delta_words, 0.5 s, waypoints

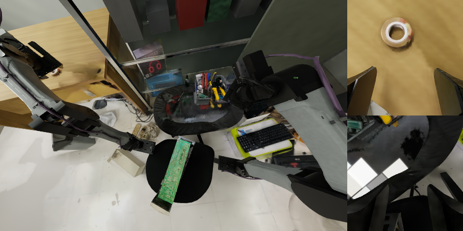R 234 428 218, 23 86 46, 84 6 -53, 51. L -632 311 373, -59 55 59, 70 0 71, 78. Camera 657, -9 93 35, 100 10 0

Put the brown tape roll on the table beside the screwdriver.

R right 0 open 1 L left 29 up 15 away 11 tipaway 3 ccw 2 tipleft 3 open 1
